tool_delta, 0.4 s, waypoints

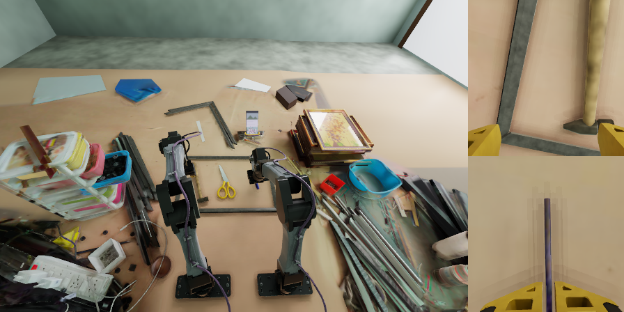R 131 817 539, -7 93 36, 98 0 18, 3. L -214 723 484, -4 99 10, 96 1 28, 58. Camera 850, 2 76 65, 100 -3 0

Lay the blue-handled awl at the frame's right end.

R499502518500504502497 L499500501500499500501
